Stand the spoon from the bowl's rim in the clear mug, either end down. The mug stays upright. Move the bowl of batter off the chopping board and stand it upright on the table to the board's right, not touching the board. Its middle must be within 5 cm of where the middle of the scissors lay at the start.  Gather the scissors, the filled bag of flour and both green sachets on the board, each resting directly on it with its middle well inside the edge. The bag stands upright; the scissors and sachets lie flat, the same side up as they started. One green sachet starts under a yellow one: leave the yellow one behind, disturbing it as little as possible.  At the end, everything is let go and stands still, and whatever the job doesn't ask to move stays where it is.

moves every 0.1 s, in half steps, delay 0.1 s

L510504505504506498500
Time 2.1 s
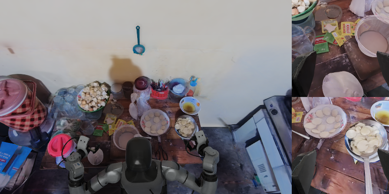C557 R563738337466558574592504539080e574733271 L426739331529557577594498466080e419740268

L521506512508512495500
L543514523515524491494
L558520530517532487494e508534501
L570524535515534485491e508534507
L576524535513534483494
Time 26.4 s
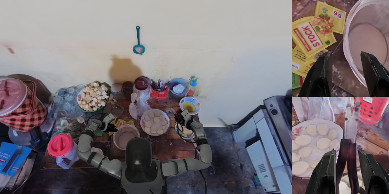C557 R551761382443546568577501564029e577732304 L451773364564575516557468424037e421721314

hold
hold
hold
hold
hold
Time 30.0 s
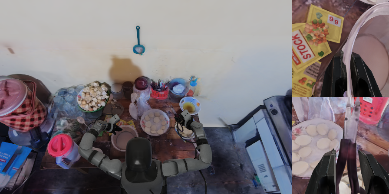C557 R551761382443546568577501564029e577732304 L459777365564575517559468426007e422723317

L572466477498514494493
L568480481499512492493
L571486483501512492493
L575492487503510492493
L575490487503512492493e511514519
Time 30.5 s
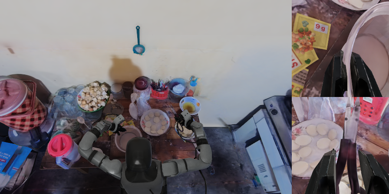C557 R551761382443546568577501564029e577732304 L468774362563576513555468423007e423721318

L579490483501512492493e512518523
L581490488502510494493
L577484489505510492493
L577484487501510490493
L581488488501510492493
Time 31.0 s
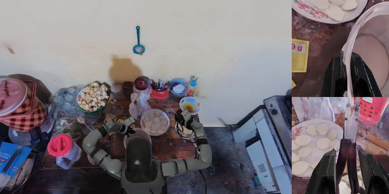C557 R551761382443546568577501564029e577732304 L484775359564576509549469419007e427724324

L575486489499510492493
L575482495501504492493
L580478500503500492493e536526531
L576474499501500490493e532528526
L576470503501498490493
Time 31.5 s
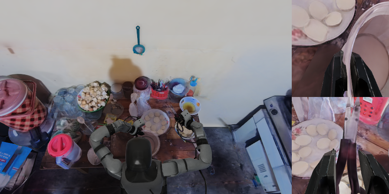C557 R551761382443546568577501564029e577732304 L499776356564577505545468416007e435726331

L580468508503498492493
L576470503501500490493
L574468505501498490493e549520521
L580468510501496492493e559526520
L576466503499498490493
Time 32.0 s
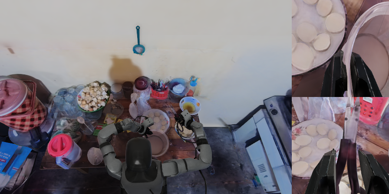C557 R551761382443546568577501564029e577732304 L514775357564577507546469416007e445730337

L562480508501498490493
L553498510501498492493
L544496507501500492493e534530502
L524508506501498492493e518540497
L511512509501498492493
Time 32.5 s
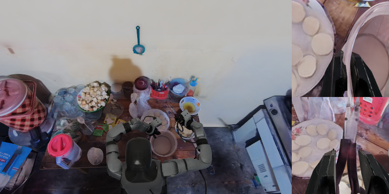C557 R551761382443546568577501564029e577732304 L525777357564576506546468417007e456736339

L513510509505500492493
L518498501503504490493
L512502499501502492493
L508508499e504524494
L508508497e506524494
